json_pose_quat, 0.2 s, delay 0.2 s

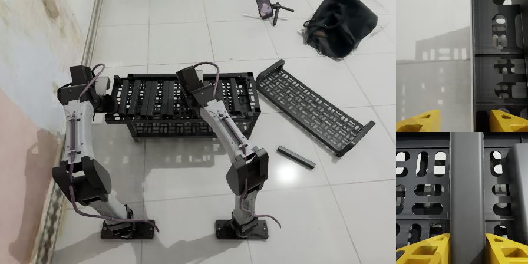R 449 -33 261, 68 3 -74, 3 -100 0, 22. L 413 303 246, 52 1 -85, 3 -100 0, 35. Camera -117 -35 940, 51 -1 -86, 0 -100 2
{"right": {"position": [0.449, -0.033, 0.261], "rotation": [0.008, -0.932, -0.015, -0.363], "gripper": 0.022}, "left": {"position": [0.413, 0.303, 0.246], "rotation": [0.003, -0.962, -0.014, -0.272], "gripper": 0.035}}

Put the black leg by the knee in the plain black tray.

{"right": {"position": [0.451, -0.035, 0.235], "rotation": [-0.005, -0.933, -0.012, -0.360], "gripper": 0.019}, "left": {"gripper": 0.034}}
